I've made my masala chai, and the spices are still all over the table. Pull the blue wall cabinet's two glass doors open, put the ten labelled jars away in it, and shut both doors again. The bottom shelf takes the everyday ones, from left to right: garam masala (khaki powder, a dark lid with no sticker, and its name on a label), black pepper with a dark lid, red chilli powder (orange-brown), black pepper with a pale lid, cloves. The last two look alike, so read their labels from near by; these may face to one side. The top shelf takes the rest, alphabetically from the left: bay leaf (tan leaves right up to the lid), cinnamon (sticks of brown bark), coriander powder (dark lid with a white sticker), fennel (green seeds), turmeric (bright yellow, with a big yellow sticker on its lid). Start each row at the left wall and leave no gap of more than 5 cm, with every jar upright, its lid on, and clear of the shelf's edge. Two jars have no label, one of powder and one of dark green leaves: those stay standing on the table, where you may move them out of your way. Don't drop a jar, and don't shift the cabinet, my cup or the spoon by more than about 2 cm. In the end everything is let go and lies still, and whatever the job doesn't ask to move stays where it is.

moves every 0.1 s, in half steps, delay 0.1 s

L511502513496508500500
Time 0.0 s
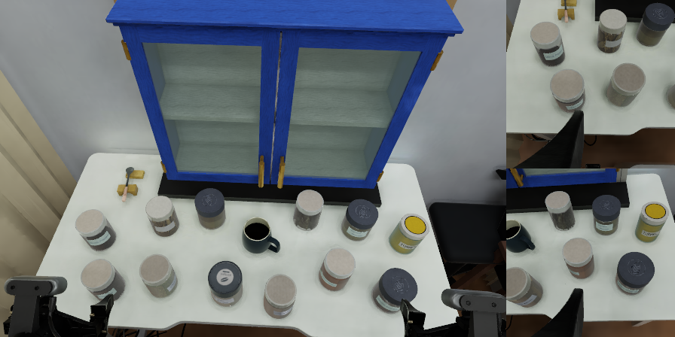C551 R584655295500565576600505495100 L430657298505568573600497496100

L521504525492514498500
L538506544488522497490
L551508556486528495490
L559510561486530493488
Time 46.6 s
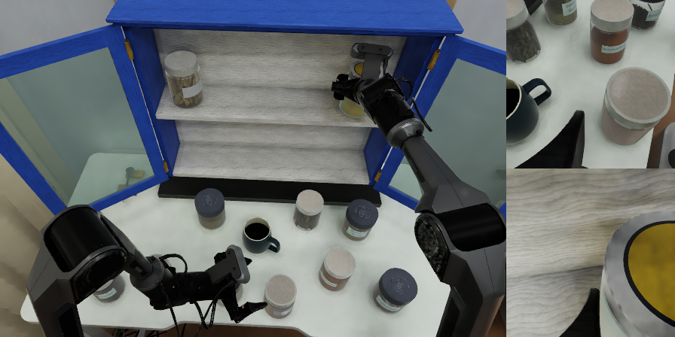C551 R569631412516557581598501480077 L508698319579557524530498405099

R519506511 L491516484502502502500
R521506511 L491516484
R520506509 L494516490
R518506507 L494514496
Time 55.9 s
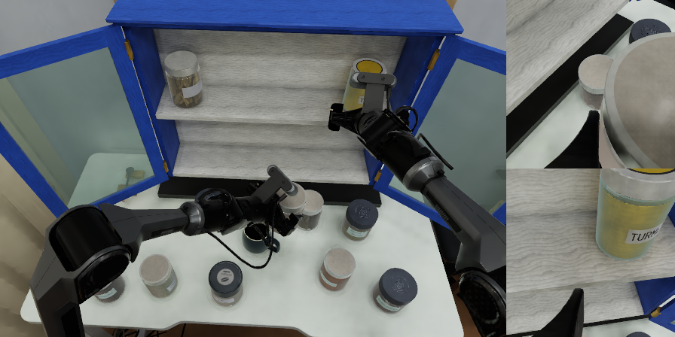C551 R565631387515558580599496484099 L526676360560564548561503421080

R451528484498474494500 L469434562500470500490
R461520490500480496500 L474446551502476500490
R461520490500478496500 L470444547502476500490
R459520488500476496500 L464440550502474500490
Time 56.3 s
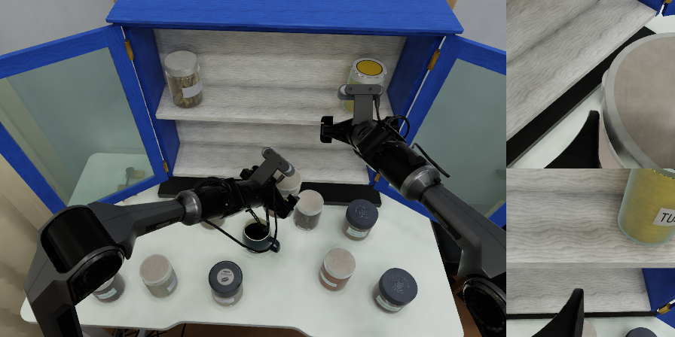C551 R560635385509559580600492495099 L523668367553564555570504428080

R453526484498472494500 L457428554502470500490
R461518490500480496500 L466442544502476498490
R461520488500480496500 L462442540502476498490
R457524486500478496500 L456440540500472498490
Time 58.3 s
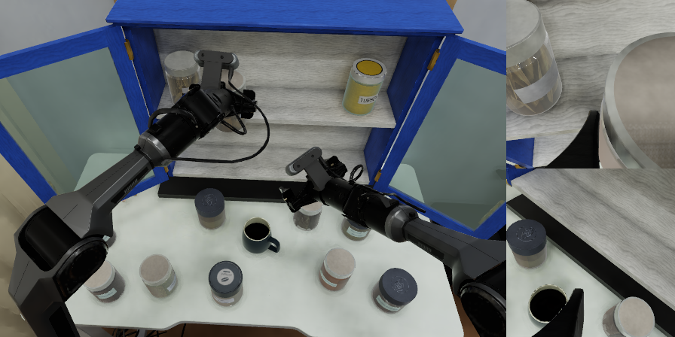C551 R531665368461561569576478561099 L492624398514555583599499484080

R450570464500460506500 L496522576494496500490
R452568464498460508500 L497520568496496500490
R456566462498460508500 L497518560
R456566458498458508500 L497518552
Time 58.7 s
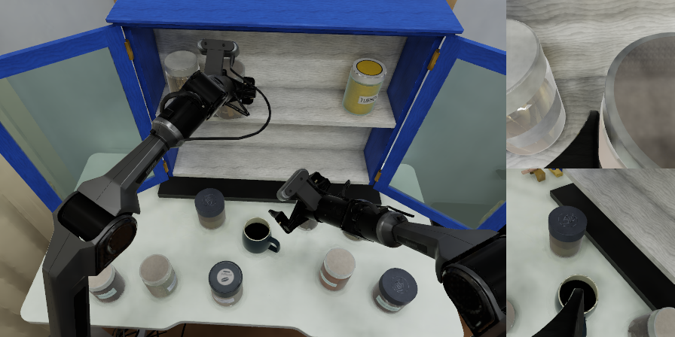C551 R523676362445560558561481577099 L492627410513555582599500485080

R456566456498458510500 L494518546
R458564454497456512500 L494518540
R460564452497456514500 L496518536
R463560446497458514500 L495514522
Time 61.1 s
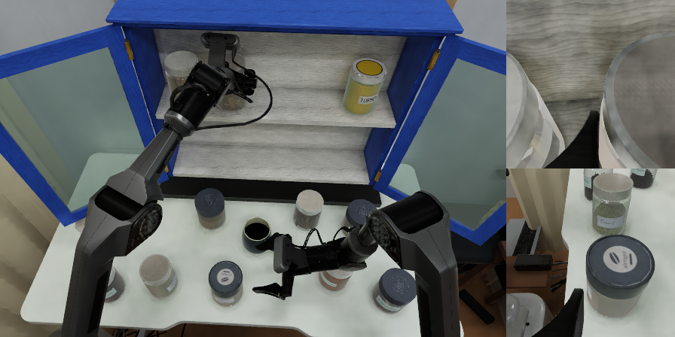C551 R507703330413548506506499600099 L492630418512556582599499486080

R498506494
R498504494
R498502496
hold
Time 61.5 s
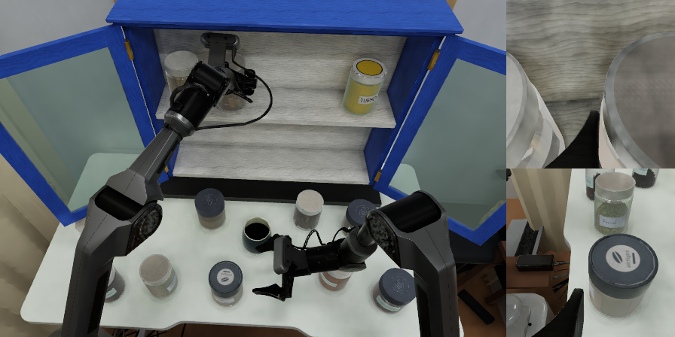C551 R507704330412548505505500600099 L492630418512556582599499486080

hold
hold
hold
R488514501 L500502500500500500514
R474528499498500500500 L500502500500500500510
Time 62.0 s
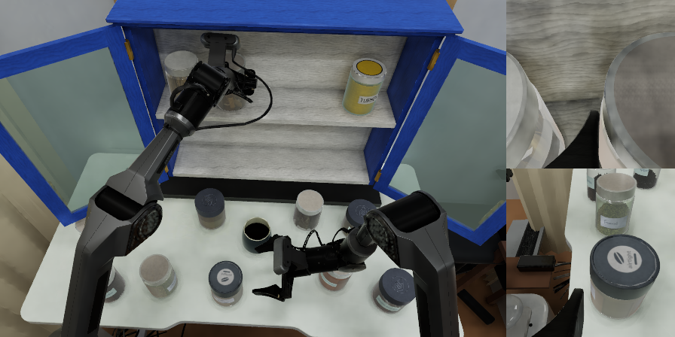C551 R507704329412548504505501600099 L492630418512556582599499486083

R460540502 L500502500500500500506
R450544510
R449546515 L506496490
R449546515504502504500 L509494478
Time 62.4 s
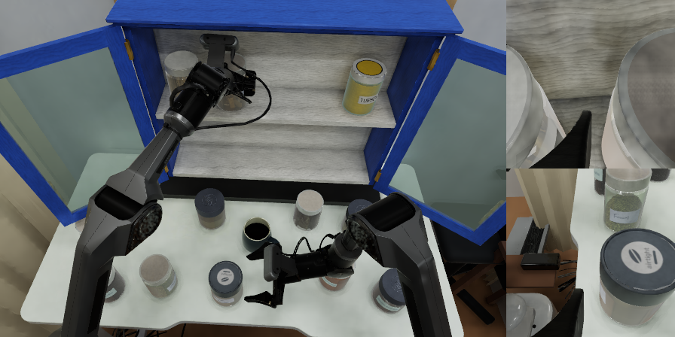C551 R500713327413549502503502600099 L491632418511558581599500486090

R449546515 L508488466502502498500
R449548517 L506472460506504498500
R451546516 L502466454510504498500
R453544516 L500466450510502498500
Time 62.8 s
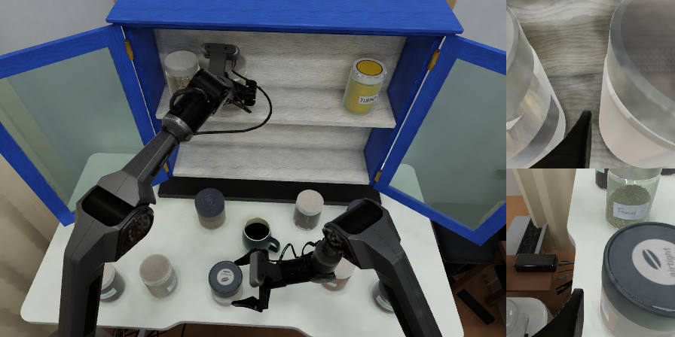C551 R492722328412548501502501600099 L491634412511560579599500486090

R459536514 L501466438510502496500
R463532514 L503464430510502496500
R477518513 L498462422508502496500
R487508513 L496460420508502498500
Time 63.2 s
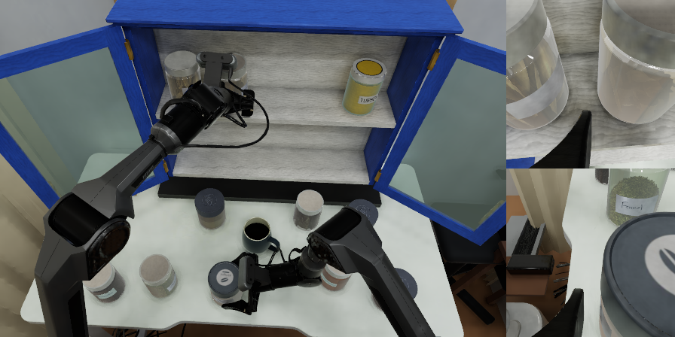C551 R486728328412547501502501600099 L490632401511560579599500486090

R495500512500504500463 L471464439508502498507
R497498514500504500463 L450468458508502498507
R499498512500504500476 L433476475508502498508
R499498512502504500477 L421480484506502498500
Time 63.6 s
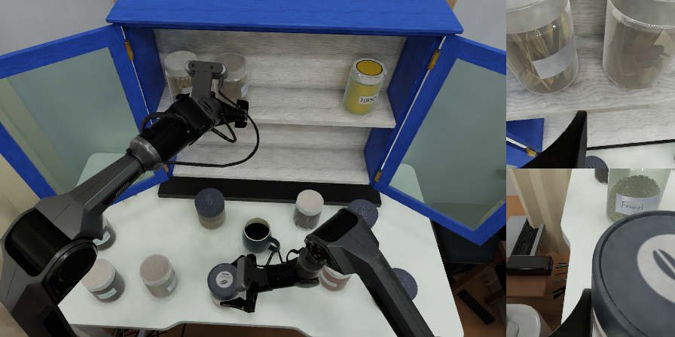C551 R486728328412547502502501600086 L483629392511559580599500486098

R498498510502504500491 L421484484506502498500
R498498510500504500491 L423484480506502498500
R498490508500502500491 L453484484506502498500
R498482504 L482482491506504498500
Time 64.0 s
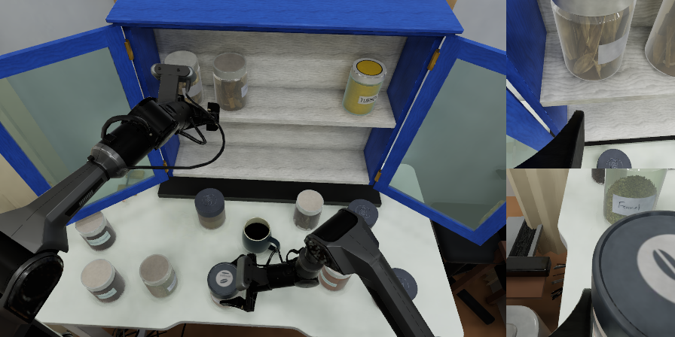C551 R486728329412547503504501600086 L469629389510559580599500488099

R500466502 L500482498506504498500
R498452502 L504484498506504498500
R498432498 L504484498506502498500
R496422496 L504484498506502498500
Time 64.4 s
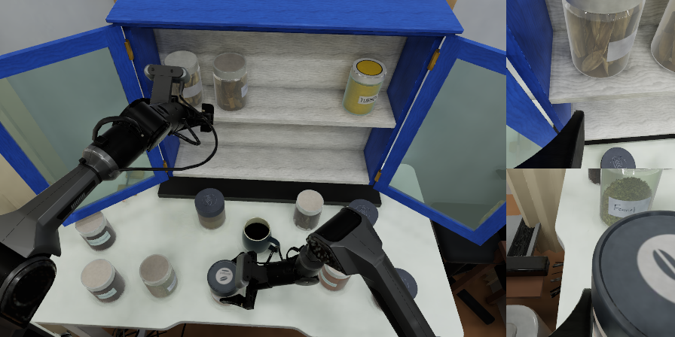C551 R486724330413549504505501600086 L469629389511559580599500487099

R498434494 L502486500506502498500
R498442492 L502490500
R500450492 L502496500
R500452492
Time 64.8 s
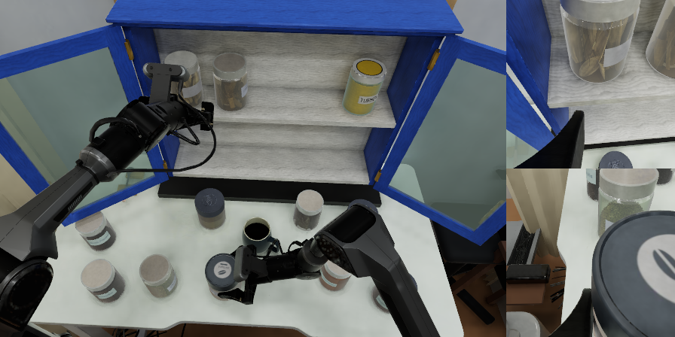C551 R486716330413548504505501600086 L470627389512557581599499486099

R500456494
R500462494
R500464494
R500466494
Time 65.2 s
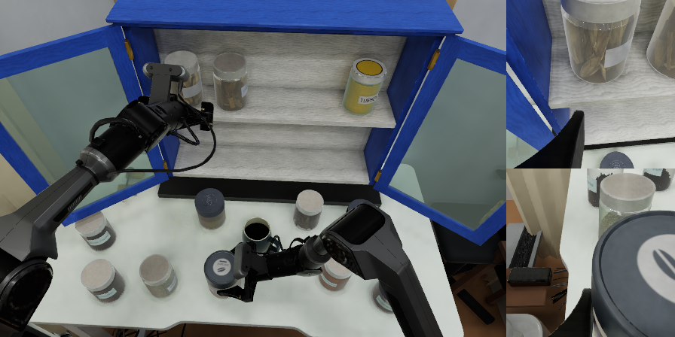C551 R485712330413548504505501600086 L469627389512557582599500486099

R500466494
R500466494
R500472494
R500478494
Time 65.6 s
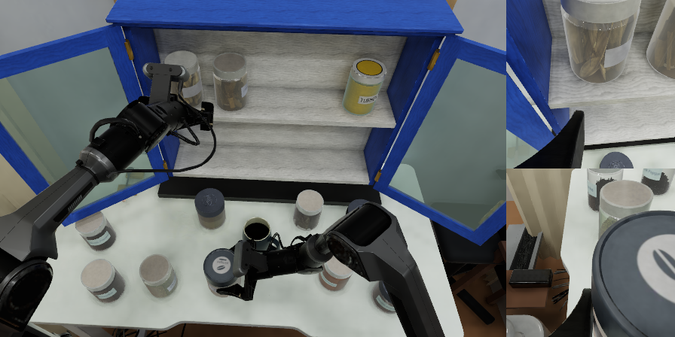C551 R485709330413548504505501600086 L470627389512557582599500486099

R500482494
R500484494
R500486496
R500490498
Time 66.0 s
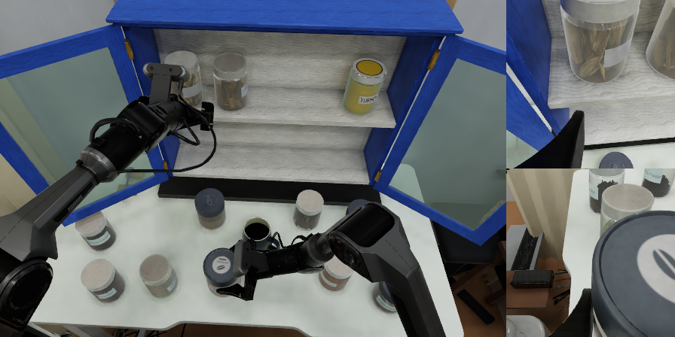C551 R486708329412548503504501600086 L470627389512557582599500486099

R500494500
R500496500
hold
hold
hold
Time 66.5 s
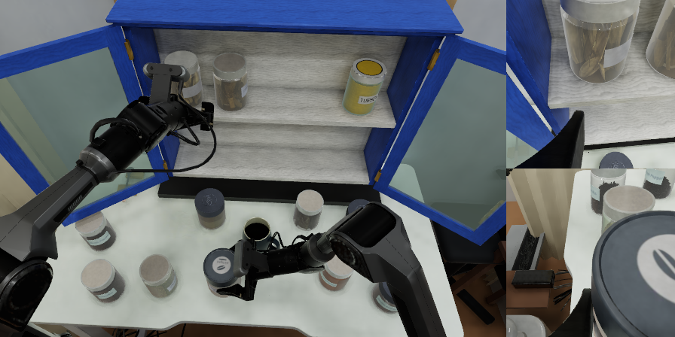C551 R486707329412548503504501600086 L470627389512557582599500486099

hold
hold
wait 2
R501480514502508500490 L498498500
R501462528506518502490
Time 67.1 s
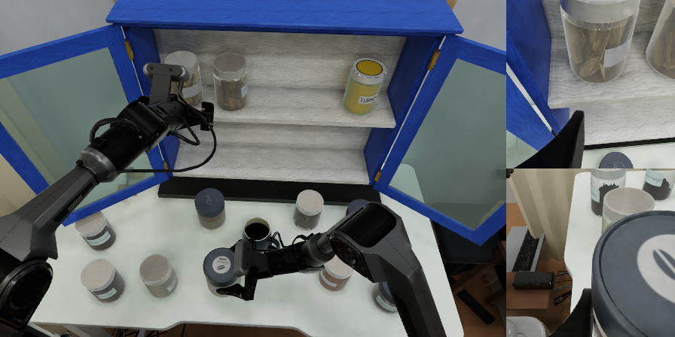C551 R486706329412547503504500600086 L470627389512557582599500486099

R504444544508526504490
R505436554508532504490
R505440552506532504490
R505440552506532504490
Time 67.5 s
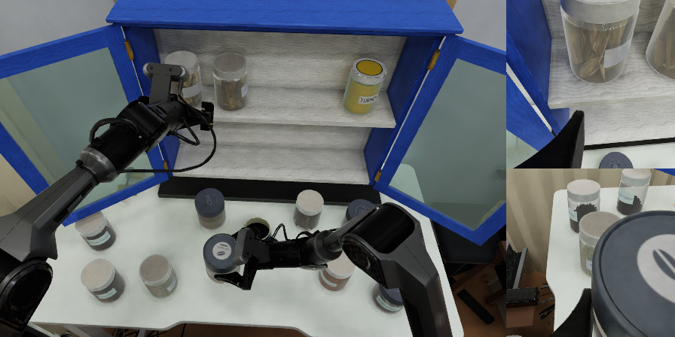C551 R486695337411543519519497598086 L470627389512556582599500486099

R507440552506532504490
R506438550506532502490
R510434546504532500490
R514432543502532498490
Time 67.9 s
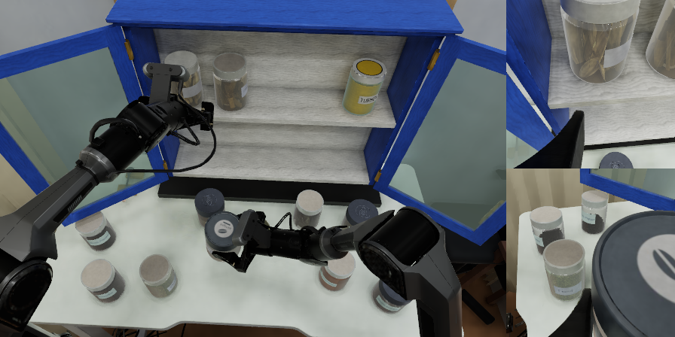C551 R487685344414539533534495594086 L470627389512556582599500486099

R518432543500534496490
R513458529498524496490
R514456531498522494490
R514446539500522490490
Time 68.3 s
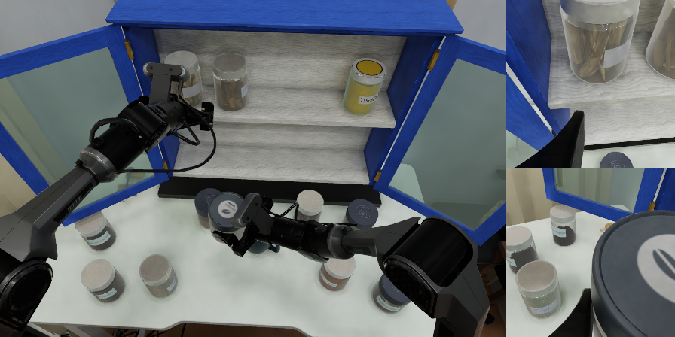C551 R490674351421540547549493587086 L470627389512556582599500485099

R514430547501524488490
R510442538500520492490
R514444537500520494490
R520444541498522492490
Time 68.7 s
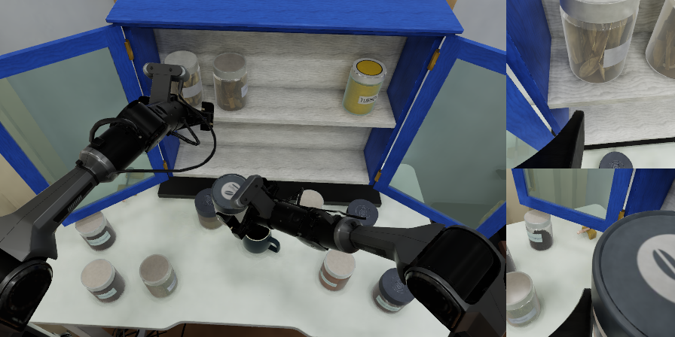C551 R493665357429543556558489581086 L470627389512557582599500485099

R524434549498524492490
R520446539498518494490
R526446539498520496490
R534444544496522498490
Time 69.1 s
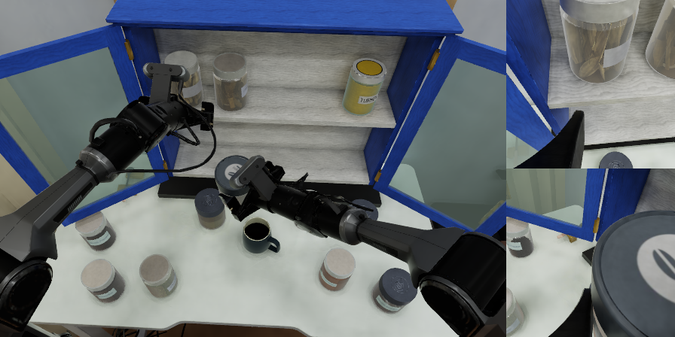C551 R496656363437545563566488575086 L470627389512557582599500485099

R542436550496526498490
R534448540498520498490
R538448538496522500490
R542448540494524502490
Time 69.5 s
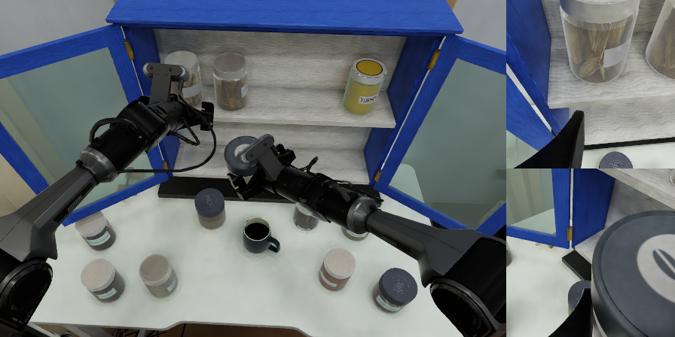C551 R502648370445547569574488567086 L470627389512557582599500485099

R550440546494526504490
R556434547494528506490 L514510499498506500500
R556434545494528508490 L528518497498510500500
R554440543494526508490 L538524494498514500500
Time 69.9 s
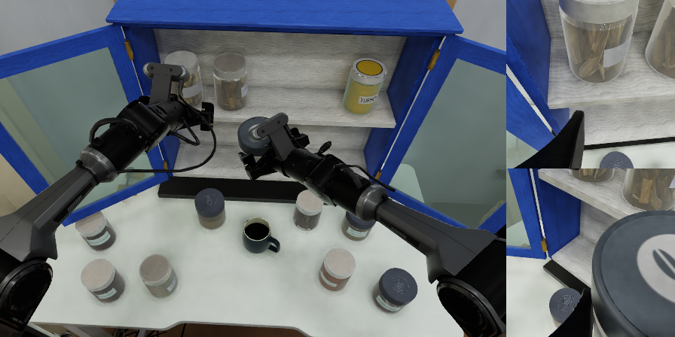C551 R510639377454547575583491556086 L470627389513557581599500484099

R552442548492526508490 L554538493498518500500
R551442552492526510490 L568554491496522500500
R534460536494518506490 L556548493496518500500
R524478547494514504490 L560554491494520500500
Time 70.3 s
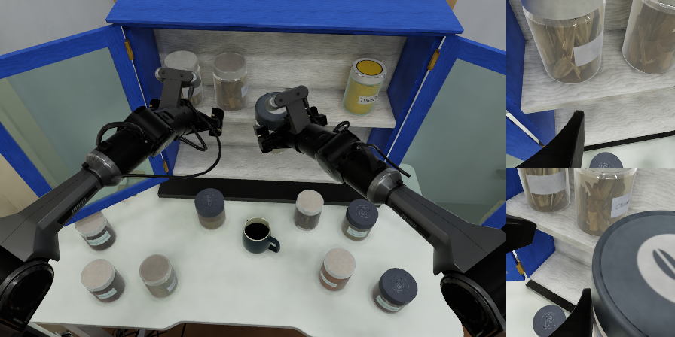C551 R519628385462545581590497544086 L478631388521556580597499475099

R517490561492514504490 L568558491494522500500
R510500580492510502490 L580566488496524500500
R502506586494506500490 L583570486496526500500
R492514584 L581570484496526500500
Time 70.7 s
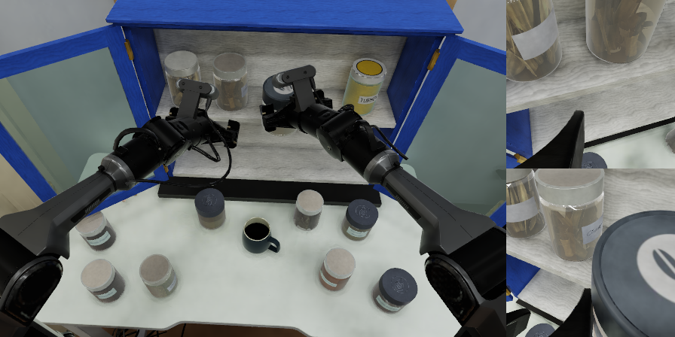C551 R521626396466546582592500539086 L488637386531557576593498464099

R486520581 L579568484496524500500
R485520571 L579568480496524500500
R487518563 L579568478496524500500
R489518555 L579568474496524500500
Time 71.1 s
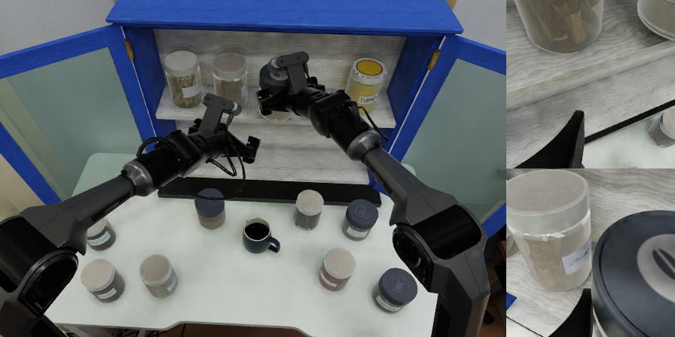C551 R519629409466547582592500538086 L500645383541557572588497452099

R490518549 L577568470496524498500
R490518541 L574568466496524498500
R492518536 L572570464496522498500
R493514522 L570570461498522498500
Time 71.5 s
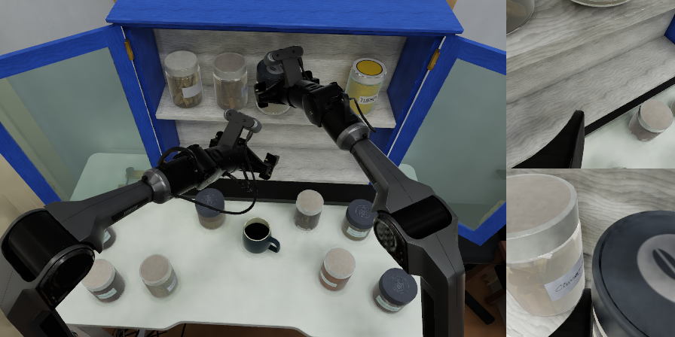C551 R517632416466547582592500538086 L511653379550557565581495442099

R496508510 L568570457498522498500
R498506502 L566568453498522498500
R498506500 L564568451498522498500
R498506500 L562568449498520498500
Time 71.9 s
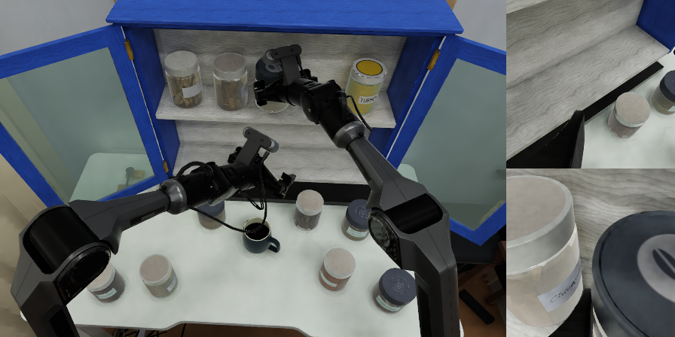C551 R517632418466547582592500538086 L521662373558555559574493433099

R498506500 L560570447498520498500
R498506500 L557570445500520498500
R498506500 L555570443500518498500
R498506500 L553570441500518498500
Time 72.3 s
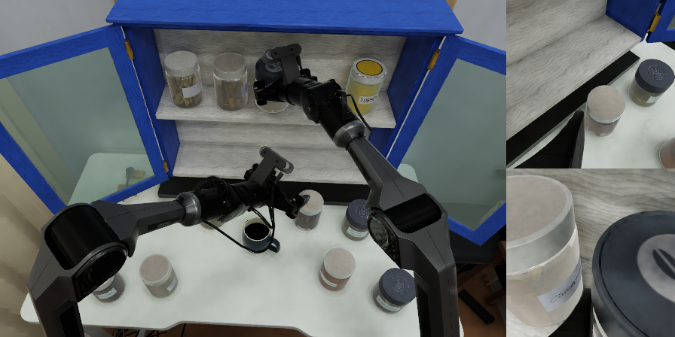C551 R517632418466547581592500538086 L530670365566554553566492425099

R500506500 L549570442500518498500
R500506500 L545570438502516498500
R500506500 L541570436502516498500
R500504500 L537572432502516498500
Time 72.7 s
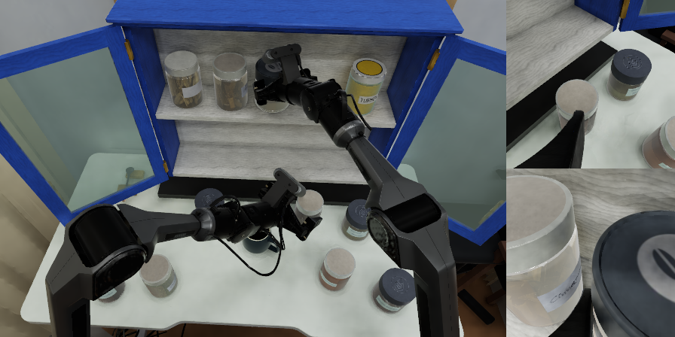C551 R517632418466547581592500539086 L538679356571552547559492419099

R500504500 L533572432502516500500
R500504500 L527572431504514500500
R498504500 L523572429506514500500
R500504500 L517568433506512500500
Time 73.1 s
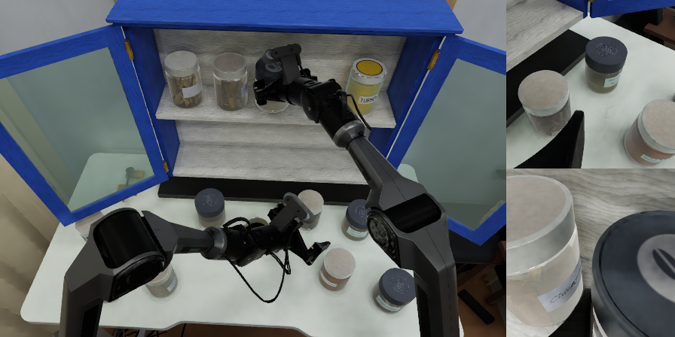C551 R517632418466547581592500539086 L543688346576549542552494415099

L513560439506510502500
L510552449504508502500
L504538466502506502500
L501534470502504502500
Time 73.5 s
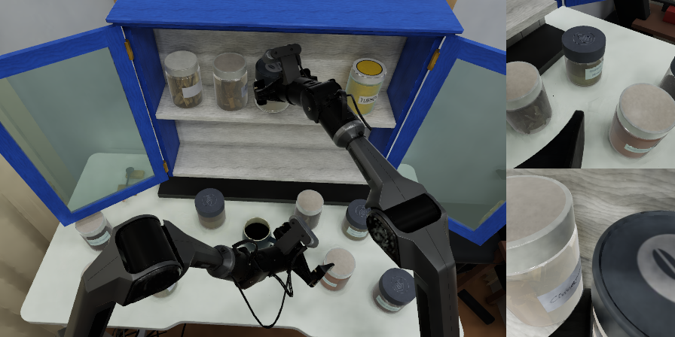C551 R517632418466547581592500539086 L545694338578548540547497412099

L501534472502504502500
L501536470
L499536472500504502500
L499532474500504504500
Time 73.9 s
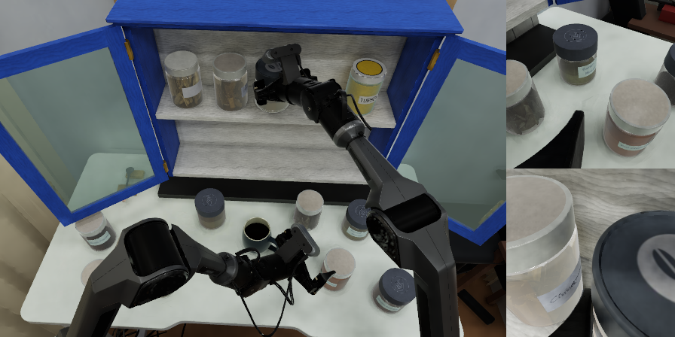C551 R517632418466547581592500539086 L546697336579546540546498411099

L499530476502504504500
L499530476
L497532476500504502500
L495528480
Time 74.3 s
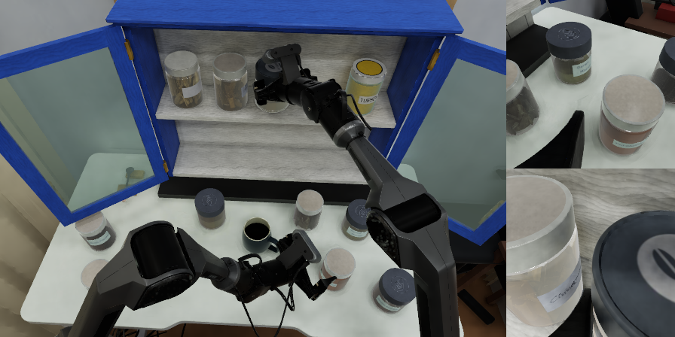C551 R517632418466547581592500539086 L547698333580546540545499411099

L493524484
L495520486
L495520486
L495520486
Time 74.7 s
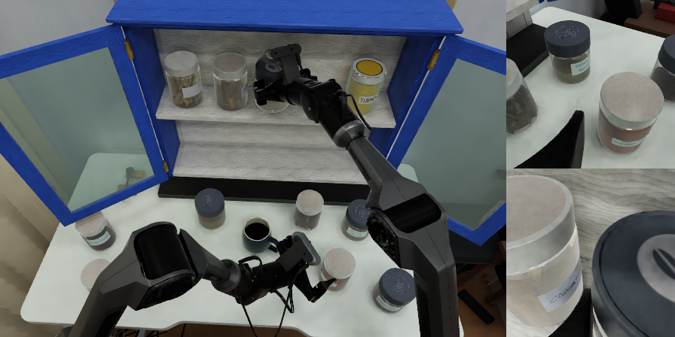C551 R517632418466547581592500539086 L547699333580545540545500411099

L495520486
L496516490
L498510494
L500504498
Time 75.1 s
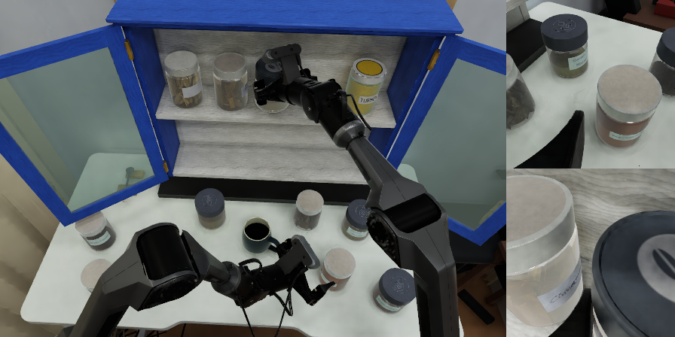C551 R517632418466547581592500539086 L546701332579547539544500410099

hold
hold
hold
R500502500500500500515 L510516504
R500500500500500500515 L522530509
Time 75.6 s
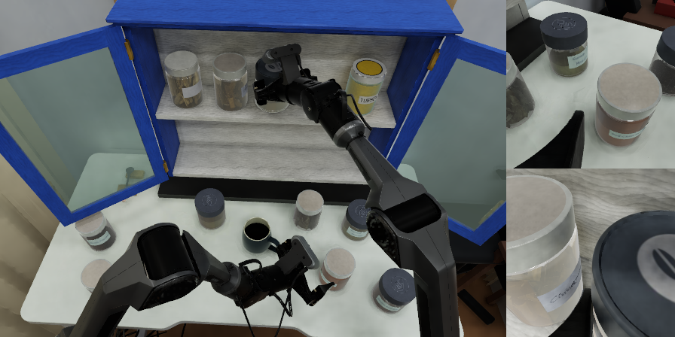C551 R517632418466547581592500539089 L546702332579547539544499410099

R500500500500500502511 L537542516
L547542522
R504496490 L549544526
R505494484 L549544526
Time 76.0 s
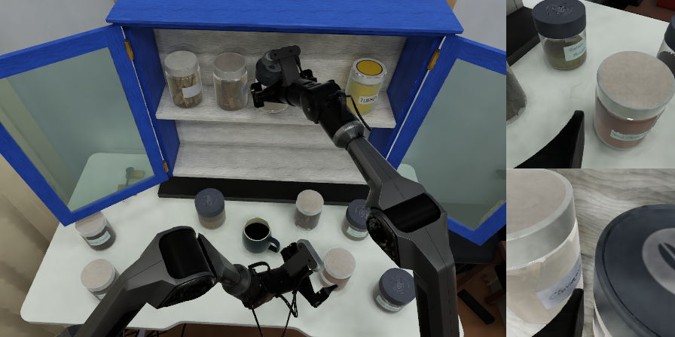C551 R517634417466549580592500539099 L551711334579548538544499410099

R511486475 L549546528
R511472469506500504500 L547546528
R512466465508500504500 L545548528
R512466463508502504500 L541546528
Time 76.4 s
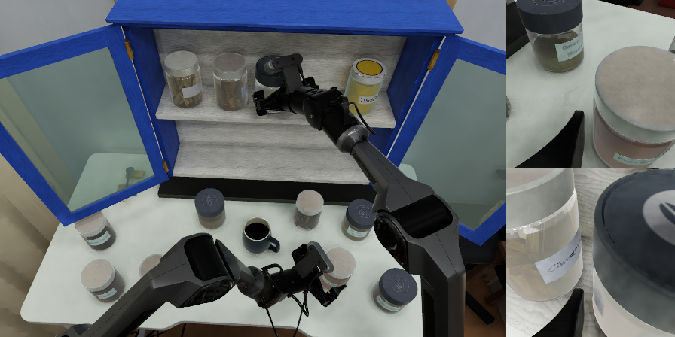C551 R519636413466551579592500539099 L559720337580547538544499410099

R512468453506502504500 L535540524
R509468447506500504500 L529532525
R509466437506500504500 L519518519502500500493
R507464432508500504500 L511506515502500500493
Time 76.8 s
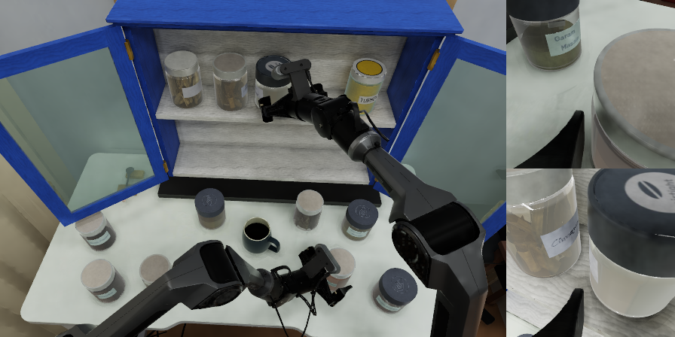C551 R522635405467551580593501538099 L564727339580547538544499410097

R504462428508500504500 L505496512500498500460
R505462430508498504500 L505494512500498500461
R502466452506498504500 L504492510500500500475
R499472476506498504500 L504492510502500500475
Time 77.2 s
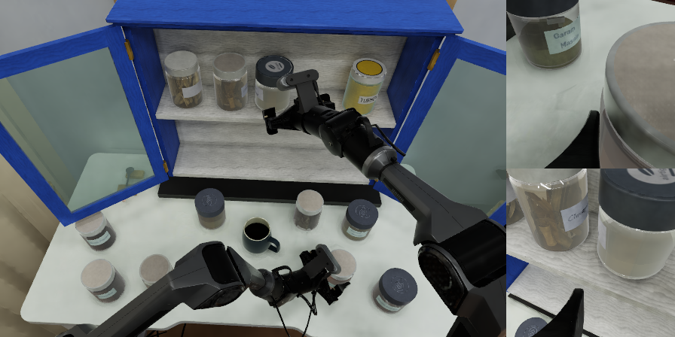C551 R524632394467550580593501538099 L564728339580547538543499410080

R496476490506500502500 L502492510502498500489
R496480494506500502500 L502494508502498500489
R494480496506498502500 L502494506500498500489
R496480496506498502500 L502494504
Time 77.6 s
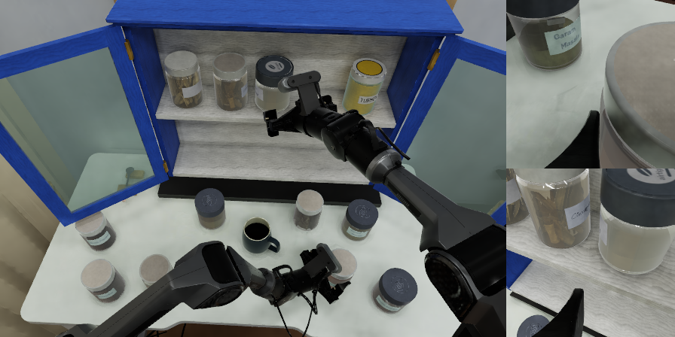C551 R524631393467550580593501537099 L564728340579548538543499410080

R496482496 L500494504
R496488496 L500486504
R496496498 L500478502
L500464502
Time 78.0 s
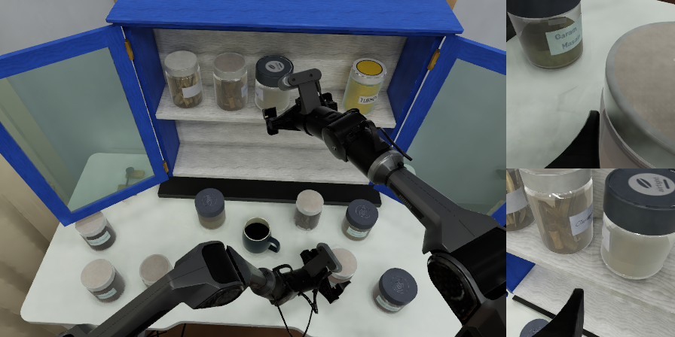C551 R523629393466547581592500538099 L564728340579548538544499410080

L500448500
L502428500
L504418502502500494490
L504430500502500494490
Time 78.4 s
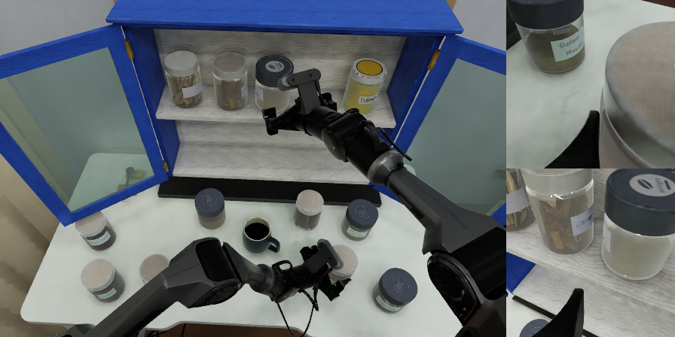C551 R523629393466547581592500538099 L564721340578549538544500410080

L504440498
L502450496
L502454496
L502456496
